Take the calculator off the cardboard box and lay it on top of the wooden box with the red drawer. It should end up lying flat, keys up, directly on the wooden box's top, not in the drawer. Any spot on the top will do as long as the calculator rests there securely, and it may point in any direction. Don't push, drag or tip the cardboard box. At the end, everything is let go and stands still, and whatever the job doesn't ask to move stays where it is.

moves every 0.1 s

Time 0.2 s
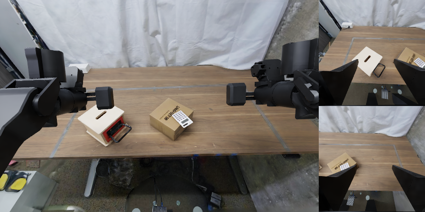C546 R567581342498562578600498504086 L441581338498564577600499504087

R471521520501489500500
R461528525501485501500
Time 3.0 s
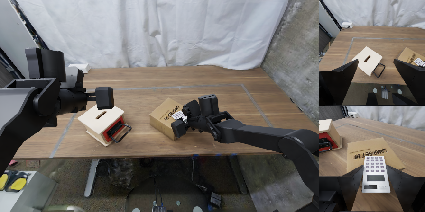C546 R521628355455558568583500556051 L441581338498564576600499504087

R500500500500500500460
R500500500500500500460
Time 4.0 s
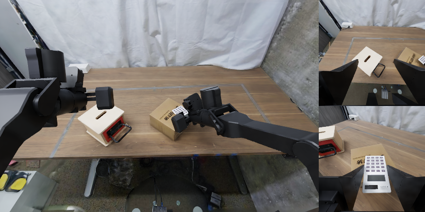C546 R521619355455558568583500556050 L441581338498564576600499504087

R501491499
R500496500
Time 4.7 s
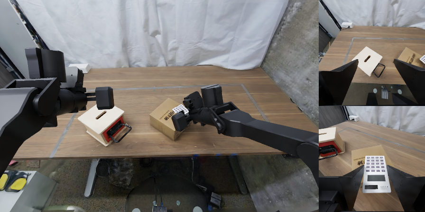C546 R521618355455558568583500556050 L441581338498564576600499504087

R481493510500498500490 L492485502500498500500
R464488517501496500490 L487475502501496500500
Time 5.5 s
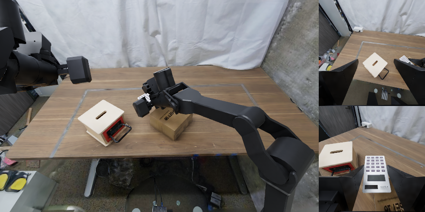C546 R480610367445556562575499566050 L428559338487564575598498518087

R435497501500495500490 L482473493500495500500
R435499495500495500490 L486479494500495500500
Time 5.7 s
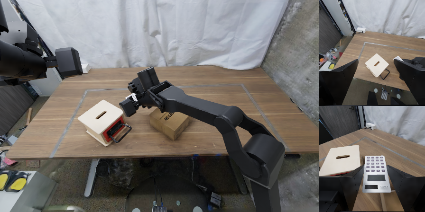C546 R466610367443556560572499569050 L425554336484564575598498522087

R437502492501495501490 L490485495500496500500
R438506486501495501490 L495492497
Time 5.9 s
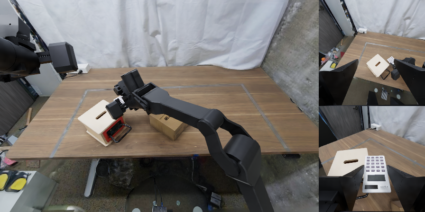C546 R453611364441555558570499572050 L423552335483564575597498524087

R439510482500495501490 L498497499
R449516481499496500490
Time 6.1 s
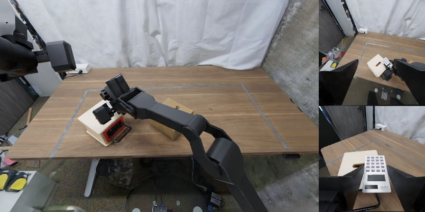C546 R442613360438555556567499574050 L423551335483564574597498524087

R460519483499497499490
R477520490
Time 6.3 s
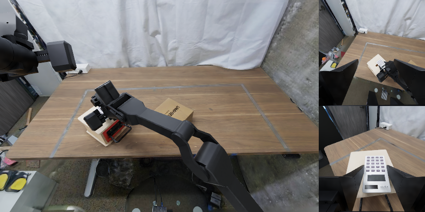C546 R434618357438556554566499576050 L423551335483564574597498524087

R489516495499500499490
R496512498
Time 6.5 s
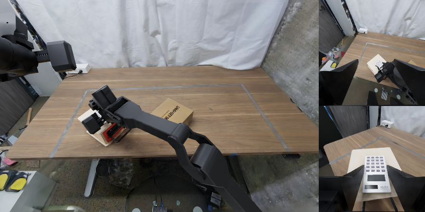C546 R433621356438557554566499576050 L423551335482564574597498524087

R498508500
R500505500
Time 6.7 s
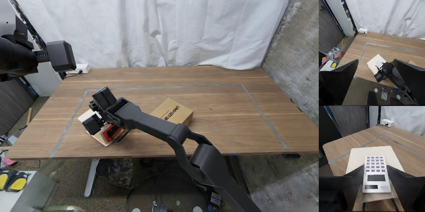C546 R433622356438557554566500575050 L423551335482564575597498524087

hold
hold
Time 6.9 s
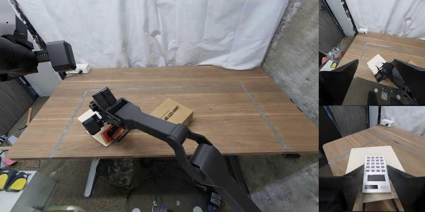C546 R433622356438557554566500575050 L423551335482564575597498524087

hold
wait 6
R500500500500500499537
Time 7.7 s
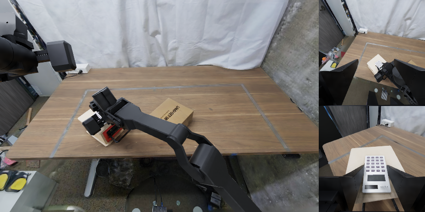C546 R433622356438557554566500575050 L423551335482564575597498524087

R500500500500500499537
R500499500500500500535
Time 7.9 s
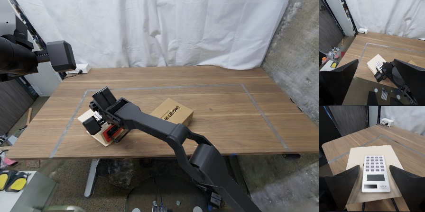C546 R433623356439558554566499575081 L423551335482564575597498524087

R500499500500500501514
R501491500
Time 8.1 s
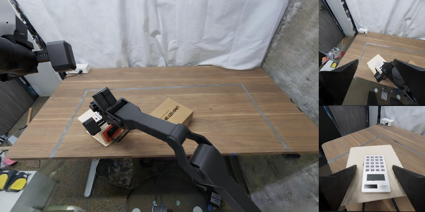C546 R433623356439558554566499575087 L423551335482564574597498524087

R501481498
R509469492
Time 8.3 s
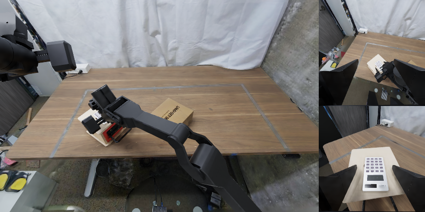C546 R434619355439558554566499575086 L423551335482564574597498524087

R515463486501500501500
R519468482
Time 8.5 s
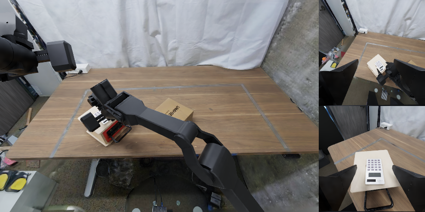C546 R437611352438557554566499575086 L423551335482564574597498524087

R521475481500500500500
R518485484
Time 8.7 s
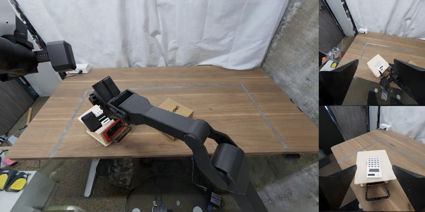C546 R441607349438557554566499575086 L423551335482564574597498524087

R513490489
R507495495
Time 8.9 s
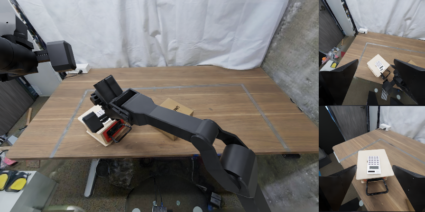C546 R443605347439557554566499575086 L423551335482564574597498524087

R502498498
hold
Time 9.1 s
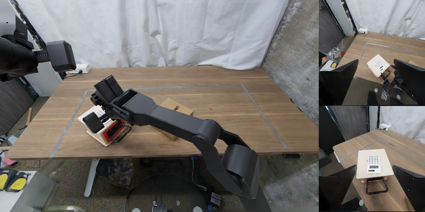C546 R443605346439558554566499575086 L423551335482564574597498524087

hold
hold
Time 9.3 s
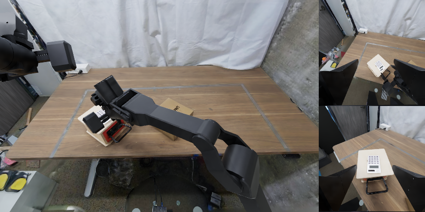C546 R443605346439558554566499575086 L423551335482564574597498524087

hold
hold
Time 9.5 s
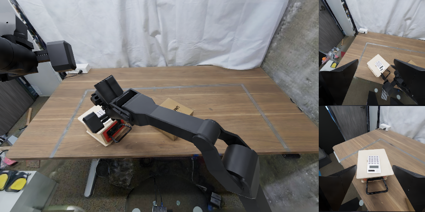C546 R443605346439557554566499575086 L423551335482564574597498524087

hold
hold
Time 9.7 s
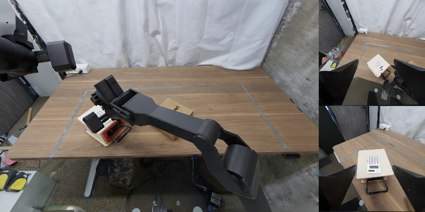C546 R443605346439557554566499575086 L423551335482564574597498524087

hold
hold
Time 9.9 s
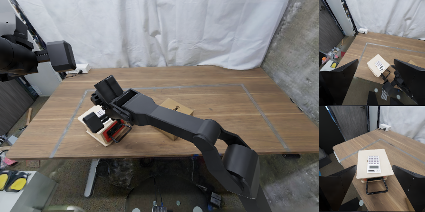C546 R443605346438557554566499575086 L423551335482564574597498524087

hold
hold
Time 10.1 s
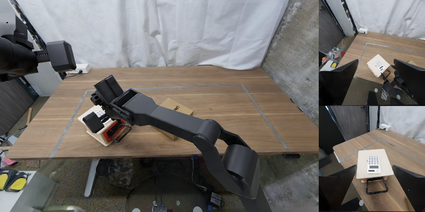C546 R443605346438557554566499575086 L423551335482564574597498524087

hold
hold
